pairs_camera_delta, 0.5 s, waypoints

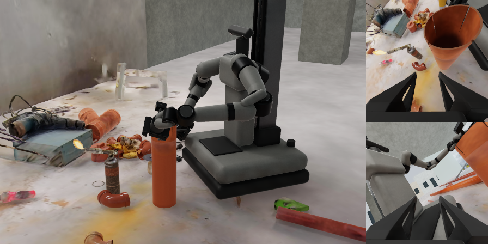R 32 23 1982, 44 -20 -88, -52 74 -43, 50. L -123 56 1609, -27 44 86, 95 24 17, 50. Camera 974, 0 -94 -34

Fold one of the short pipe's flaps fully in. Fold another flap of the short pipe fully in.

R: position x=+0 y=+0 z=+0 grip=+1 | L: position x=+29 y=+5 z=-3 rotation rx=+20.3 ry=-0.6 rz=-13.0 grip=+1
